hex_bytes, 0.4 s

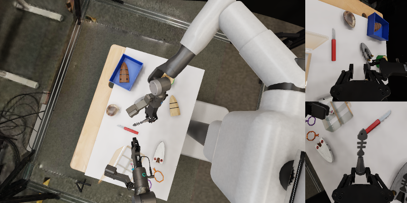R -26 806 -44, -21 80 -55, -53 38 76, 25. L -97 739 -150, -23 66 71, 29 -65 70, 25. Camera 927, -1 100 6, 100 1 0

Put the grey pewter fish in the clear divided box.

89277F8628BE8B77D2FFF7DB85883B7BA7B07ACA40
